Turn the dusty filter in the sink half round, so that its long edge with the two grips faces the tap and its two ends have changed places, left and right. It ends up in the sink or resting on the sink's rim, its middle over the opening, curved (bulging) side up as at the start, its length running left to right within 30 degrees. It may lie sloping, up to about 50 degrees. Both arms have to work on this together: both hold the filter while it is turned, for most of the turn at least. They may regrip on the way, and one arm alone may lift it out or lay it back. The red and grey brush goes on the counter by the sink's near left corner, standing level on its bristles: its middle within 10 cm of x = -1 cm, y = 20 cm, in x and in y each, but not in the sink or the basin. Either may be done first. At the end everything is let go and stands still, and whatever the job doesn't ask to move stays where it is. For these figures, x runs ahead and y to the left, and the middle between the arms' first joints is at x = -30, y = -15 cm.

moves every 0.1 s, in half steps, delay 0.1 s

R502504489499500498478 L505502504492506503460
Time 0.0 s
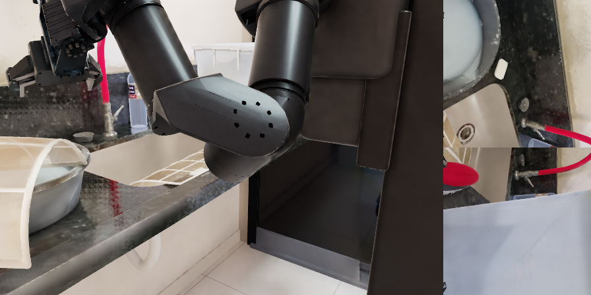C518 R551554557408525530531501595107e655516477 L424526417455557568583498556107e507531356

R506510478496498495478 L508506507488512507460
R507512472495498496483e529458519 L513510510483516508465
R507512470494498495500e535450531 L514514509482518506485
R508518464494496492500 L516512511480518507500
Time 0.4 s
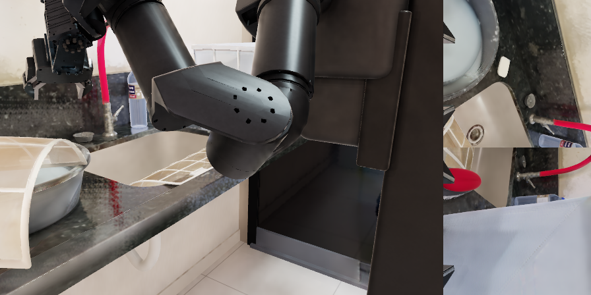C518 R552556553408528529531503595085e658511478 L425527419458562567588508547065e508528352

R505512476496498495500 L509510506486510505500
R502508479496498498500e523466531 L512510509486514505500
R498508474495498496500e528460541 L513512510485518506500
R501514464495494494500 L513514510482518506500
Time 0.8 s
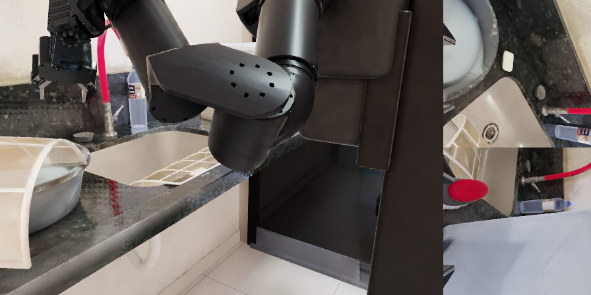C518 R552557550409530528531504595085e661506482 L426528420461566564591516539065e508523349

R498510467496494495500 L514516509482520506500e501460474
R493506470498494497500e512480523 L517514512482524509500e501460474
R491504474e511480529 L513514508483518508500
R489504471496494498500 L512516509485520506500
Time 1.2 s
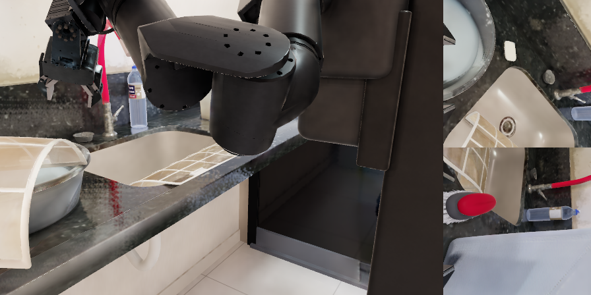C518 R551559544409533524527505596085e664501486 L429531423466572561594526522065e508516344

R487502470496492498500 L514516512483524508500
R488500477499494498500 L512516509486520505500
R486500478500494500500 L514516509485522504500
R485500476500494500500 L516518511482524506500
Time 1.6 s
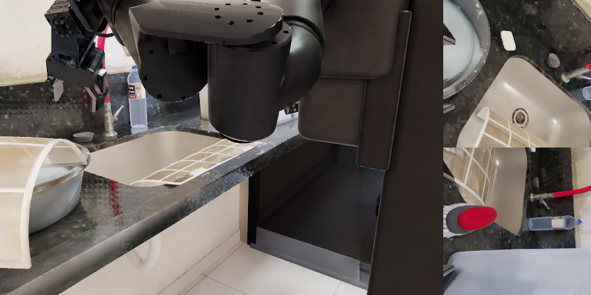C518 R549559539408535521524506597085e665500489 L431532425471575559595532506065e507512342

R486500481 L512516509486520505500
R482498483501494502500e503502518 L513518510488522504500
R480496480501492502500e501504522 L513518510485524506500
R482496483501494502500 L512516509486520505500
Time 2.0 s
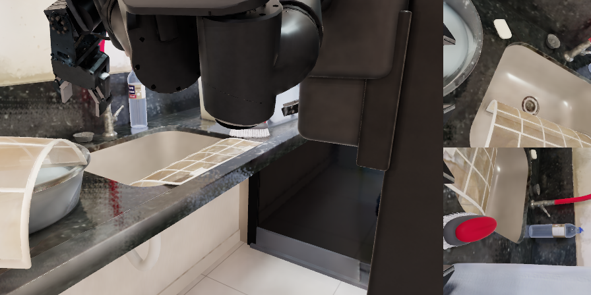C518 R546559535408534516519505598085e665501491 L434535427477580555592537485065e505507341

R482496483501494502500 L513518508488522504500
R479496481501494502500 L514520509486526505500
R481496484 L510518507488520504500
R480494483501494502500 L512518509488522504500
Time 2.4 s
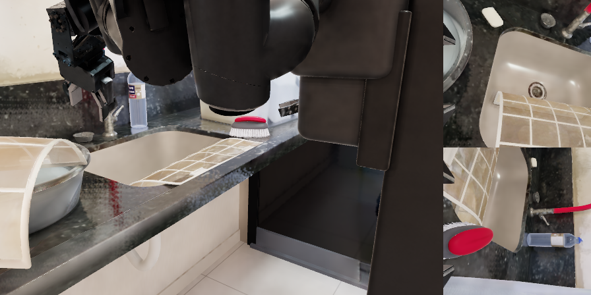C518 R543559532407534514517505598085e665502493 L436537429481584551587539469065e503504340

R479494481504492502500 L513520510486526505500
R481494484504494502500 L510518507490520503500
R481494484502494503500 L510518507490522503500
R477492482502492503500 L513520510489528506500
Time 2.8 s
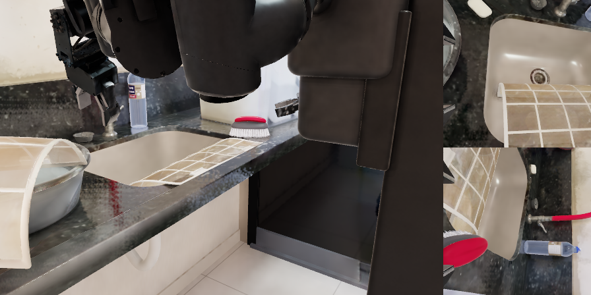C518 R539558529406533510512503599085e664504495 L438541431486587547578539451065e500500340

R482494486501494502500 L510518507491522504500
R480492487504494502500 L510520507490522503500
R478494484504492502500 L513522510489528506500
R482492486502494503500 L510518507492522503500
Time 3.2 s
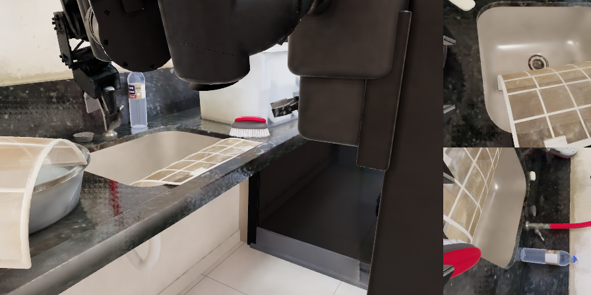C518 R536557526405532507507501600085e663507497 L440544434491590543565538434065e496497341

R482492486502494503500 L510520507492522503500
R477492482505492504500 L511522512492528506500
R479492485504494502500 L512520509494522505500
R480492487502494503500 L510520507495522504500
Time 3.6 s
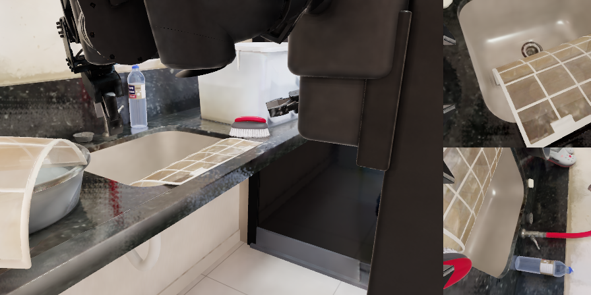C518 R533556523405530504504499600085e662509499 L442547436494591540553537424065e493494342

R478492484505494504500 L511524512494528505500
R482492486505494504500 L509522508495524504500
R482492486502494503500e495512524 L509522508495522504500
R478492484504492502500e493514525 L510524510496526505500
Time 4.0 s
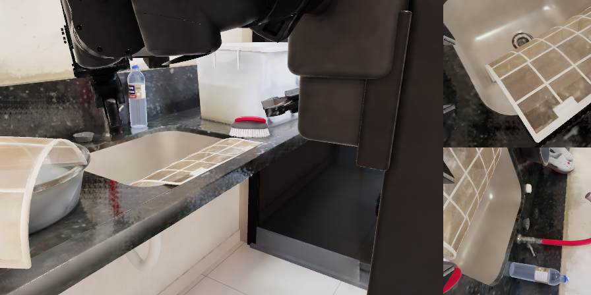C518 R529555521404529501500497600085e661512501 L444550438498592538538536415065e489492344

R481492484505492504500 L512522509498524504500
R481490484505494504500 L510524507500524503500
R480492483505492504500 L510526510501526504500
R479490485505492504500 L512526509501524504500
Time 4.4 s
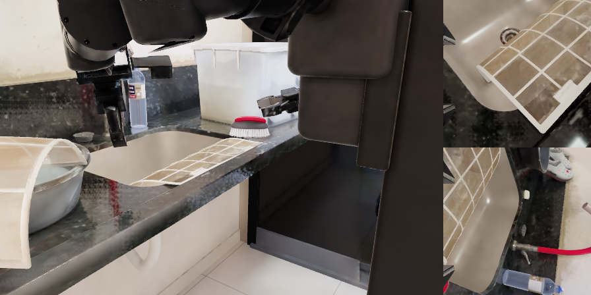C518 R526554517404527497495493600085e660514505 L446554440501592538520537409065e485489346

R479490485505492504500 L512526509501524504500
R480490483505492504500 L513526510504524505500
R480490483505492504500 L513526510504524505500
R481490484505494504500 L513528508505524504500
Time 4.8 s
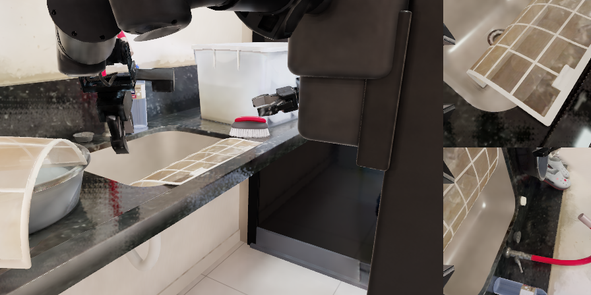C518 R522553514403525493490489599085e658518508 L448560443504591540500540409065e480486349

R482490486505494504500 L512526506505522504500
R484490485505494504500 L511524504504518502500
R486492488505494504500 L511520504504516502500
R486492488502494503500 L509518506503514500500
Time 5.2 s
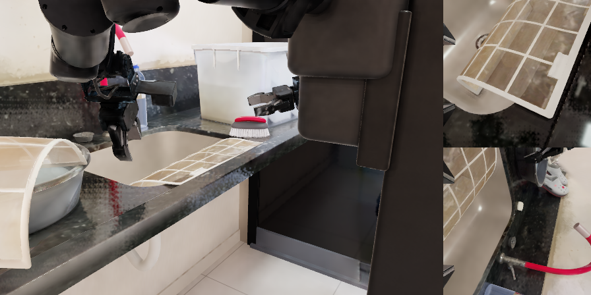C518 R519551512403523490487486598085e656520510 L450564445507590544486544411065e477484352

R487494490504496502500 L509516506504514499500
R488496491504496502500 L508516504503514500500
R491494492 L507516500503510500500
R492494493504496502500 L508514501503510500500
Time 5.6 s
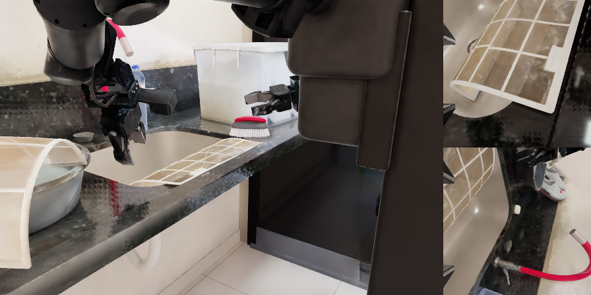C518 R517550510403523489485484597085e655522511 L451566446511588545479547414065e475482354

R492496493 L507512502503510500500
R492496493 L506510501503508500500
R492496493501496502500 L504510499502506499500
R494494495 L506510501502506499500
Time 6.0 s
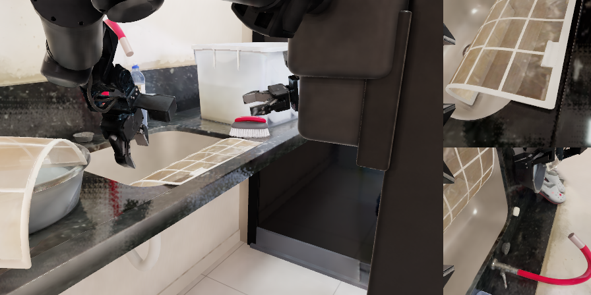C518 R515550509403522487483482597085e654523512 L452568447513587547473549417065e473481356

R494496495504498502500 L506510501503508500500
R494496495 L507510500503508500500
R492496493501496502500 L506510501502508499500
R494496495 L507510502502508499500
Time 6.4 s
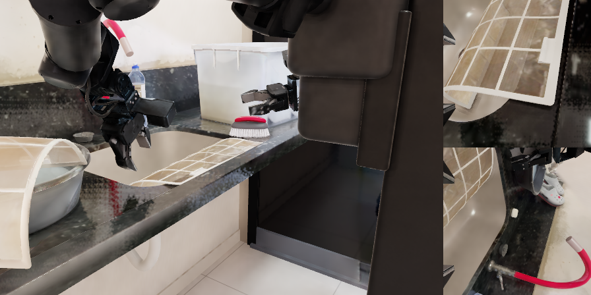C518 R514549508403521486481480596085e653524513 L453569448516586548468551420065e472480358

R494496495504496502500 L506512501502508499500
R494498495 L506512501502508499500
R492498493 L506512501503508500500
R496498495 L506508501
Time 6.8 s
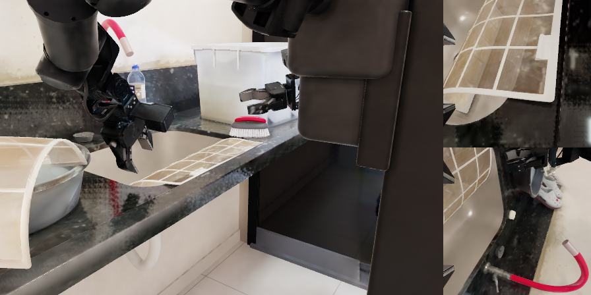C518 R513549507403521485480479596085e652525514 L454571449518585549464552423065e470480359

R498498497 L504504499
hold
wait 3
R496496498504498505500 L505512504
R491492494503496508500 L510520510
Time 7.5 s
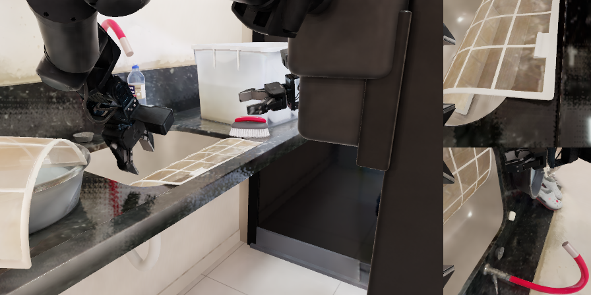C518 R513548506403520484480477595085e651526514 L454572449518585549463553423065e470480360

R494494495502498506500 L510518507
R492494493502498506500 L513518508
R491492492503498508500 L512522509
R490492493503498510500 L514526509
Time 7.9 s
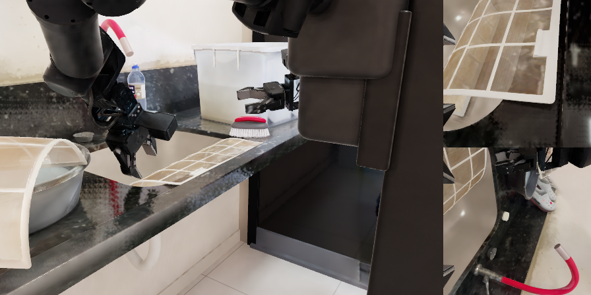C518 R511546505403515483479475594085e650527514 L456576451518585549463552423065e468480362

R490492493502498509500 L514522509
R488494491503496508500 L515520506
R487488490504496509500 L512518506
R490490490504496509500 L512518506502502499500
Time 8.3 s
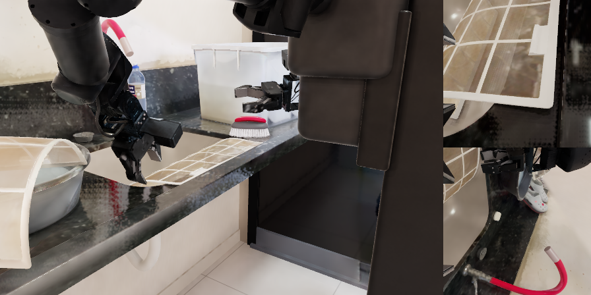C518 R509544503402509481479471593085e648529515 L458580453518585549463552423065e466480365

R490492490503496508500 L512514506
R494496495 L507512502
R494494495502498506500 L505506504503498498500
R492494493503498508500 L505506504505498496500
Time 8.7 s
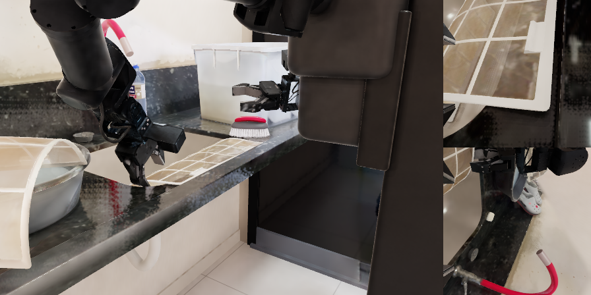C518 R508543501402506479478469592085e647531515 L460582454519584550463554424065e465480366

R492496493504498505500 L504506502505498496500
R492494493504498505500 L501506502
R492494493504498505500 L501504502503500498500
R494494495502498506500 L501504502505500496500
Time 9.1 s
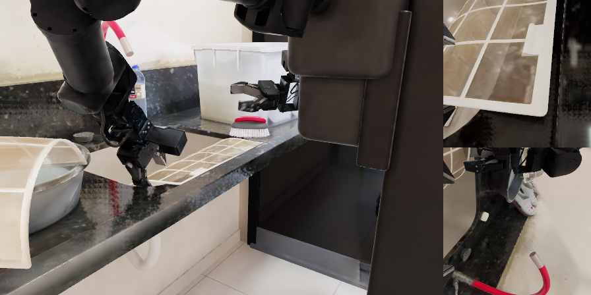C518 R506542500403503478478465591085e645532515 L461582455521582553465557426065e465481366

R495496496 L500504500
R495498496502498503500 L503504500503498498500
R494496495504498505500 L502502503
R494494495504498505500 L501502502505498496500
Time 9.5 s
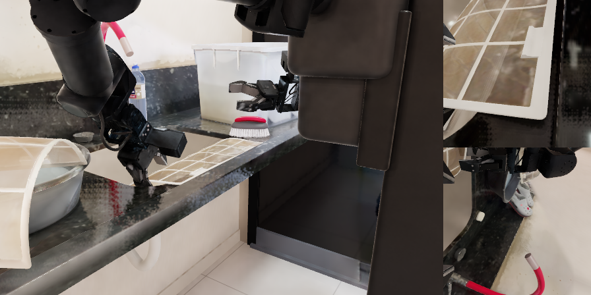C518 R505541499403499476478463590085e644534516 L461583455522580555466560427065e465482367

R494496495502498503500 L502500503505498496500
R494494495502498506500 L501502502505498496500
R495494494502498506500 L502502503505498496500
R494496495 L500502503505498496500
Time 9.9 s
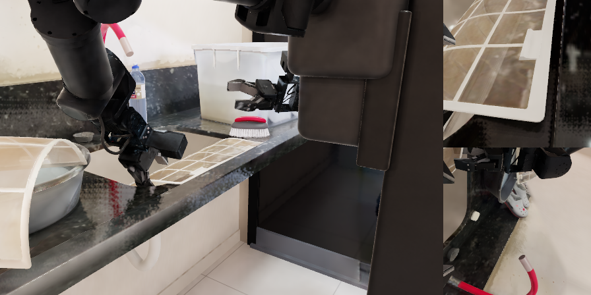C518 R504540498403497475478461589085e643535516 L462583456524578558469563429065e465482367

R495498496
hold
hold
hold
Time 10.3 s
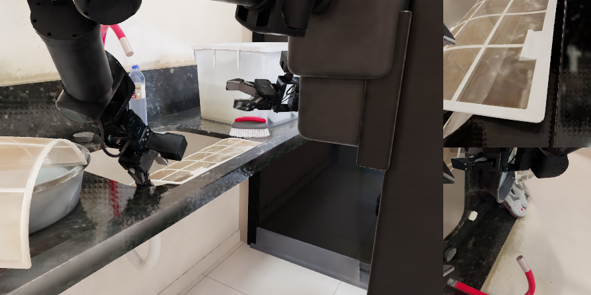C518 R503539497403496475478460589085e642535516 L462583456524577560470564430065e465482367

hold
L500500500501500502460
L500500500501500502460
L501500502500500500460
L502502499498502501460
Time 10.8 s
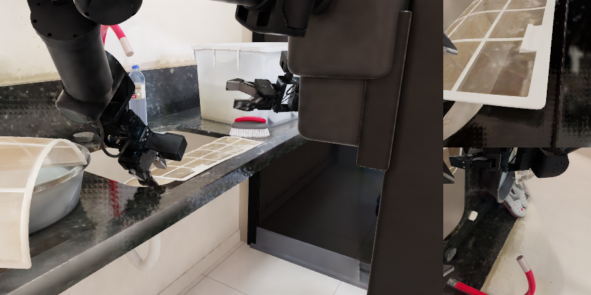C518 R503539497403496475478460589085e642535516 L462583457524576561470565430044e465482367

L500502497498500501460
L500502497500500500460
R498496497505498504500 L492494493
R492492493508498507500 L484484489
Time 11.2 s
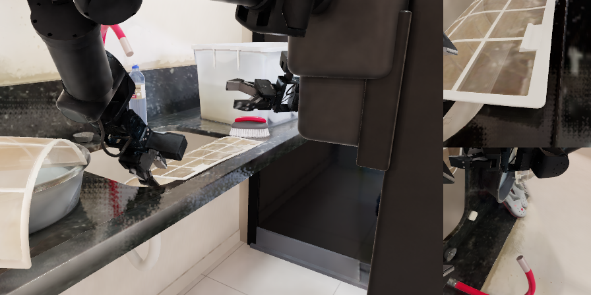C518 R503539497403496475478460589085e642536516 L462583456524576560470565430043e465482367

R491492494506498508500 L480482490498500501490
R490490493506498508500 L478480494
R490490493508498507500 L476476495501500502490
R488488491506498508500 L474472495
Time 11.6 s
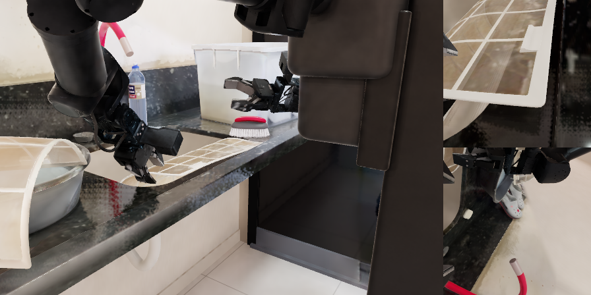C518 R501538495404493472479453586085e639537516 L460579454526577559469564430041e466481365

R488488491506498508500 L473472497
R490490493508498507500 L476474498503500500462
R490490493508498507500 L480474503504500499463
R488490491508498507500 L482470506506498498464
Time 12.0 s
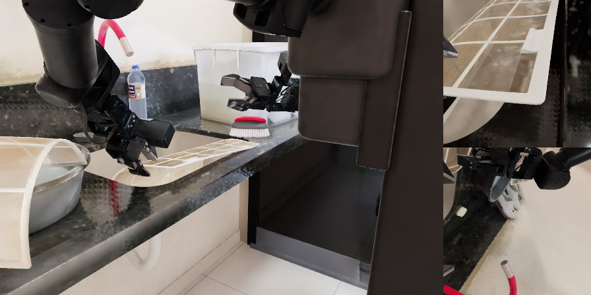C518 R499536494405490470480448583085e637539517 L456575453527576560469565431036e467480364

R487490490508498507500 L484468509508498497466
R487490490508498507500 L483468510508498497467
R490490490508496507500 L484468509506500498469
R490490490508496507500 L484468509506500498471
